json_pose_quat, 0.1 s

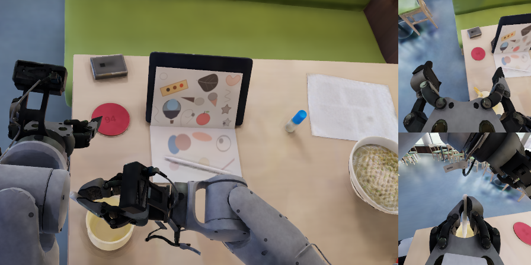R 316 205 200, 18 98 -10, 98 -18 0, 6. L 462 238 222, 81 -12 -58, -14 -99 0, 121. Camera 101 190 840, 44 -27 -85, -15 -96 23
{"right": {"position": [0.316, 0.205, 0.200], "rotation": [0.430, -0.570, -0.475, -0.514], "gripper": 0.006}, "left": {"position": [0.462, 0.238, 0.222], "rotation": [0.033, 0.886, -0.064, 0.458], "gripper": 0.121}}

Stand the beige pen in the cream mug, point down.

{"right": {"position": [0.315, 0.202, 0.166], "rotation": [0.429, -0.574, -0.477, -0.509], "gripper": 0.000}}
